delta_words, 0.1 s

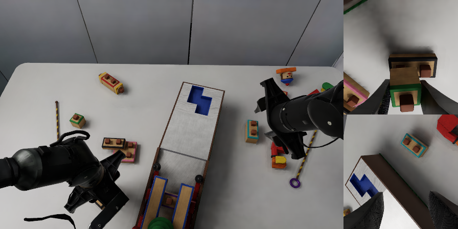R 214 468 317, -8 87 48, 36 48 -80, 50. L -169 611 219, -4 98 17, -62 11 -77, 31. Camera 665, 0 81 58, 100 0 0

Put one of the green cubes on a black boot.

R right 0 close 1 L right 13 up 2 away 4 tipaway 0 close 13
